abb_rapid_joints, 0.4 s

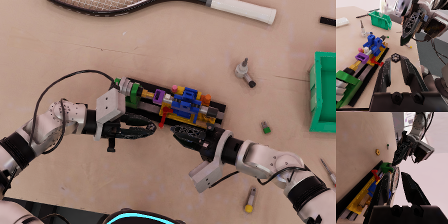R joints -67 -67 76 -4 -14 -34 -3, 267 3 140, 16 93 -31, 19 28 94, 24. L joints -45 73 -50 -6 -73 11 -45, 270 63 126, 19 -93 -31, -92 -28 28, 19. Camera 81 -19 936, 27 6 -96, 22 -98 0
T_ROB_R: MoveAbsJ [-67.0,-66.8,75.8,-4.1,-14.1,-33.6,-2.9], vmax, fine, tool0;
T_ROB_R: g_MoveTo 24.3;
T_ROB_L: MoveAbsJ [-44.6,72.8,-50.1,-6.4,-73.3,11.2,-44.6], vmax, fine, tool0;
T_ROB_L: g_MoveTo 18.8;

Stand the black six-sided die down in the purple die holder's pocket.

T_ROB_R: g_MoveTo 23.2;
T_ROB_L: MoveAbsJ [-45.0,72.8,-49.8,-6.5,-73.4,11.3,-44.9], vmax, fine, tool0;
T_ROB_L: g_MoveTo 0.0;
